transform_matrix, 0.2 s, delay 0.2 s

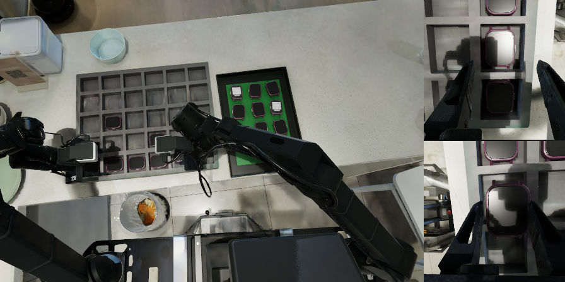R 286 133 77, -1 49 -87, 100 1 0, 41. L 270 365 91, 3 -50 -86, -100 -6 0, 59. Camera 134 56 799, 25 -1 -97, -6 -100 0
right matrix: -0.008 1.000 -0.008 0.286 0.872 0.011 0.489 0.133 0.489 -0.003 -0.872 0.077; gripper: 0.041
left matrix: 0.055 -0.998 0.029 0.270 -0.862 -0.062 -0.503 0.365 0.504 0.003 -0.864 0.091; gripper: 0.059

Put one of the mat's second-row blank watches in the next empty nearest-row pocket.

right matrix: -0.022 1.000 -0.018 0.283 0.871 0.028 0.490 0.136 0.490 -0.005 -0.871 0.079; gripper: 0.033
left matrix: 0.056 -0.998 0.028 0.270 -0.862 -0.062 -0.503 0.365 0.504 0.004 -0.864 0.090; gripper: 0.060
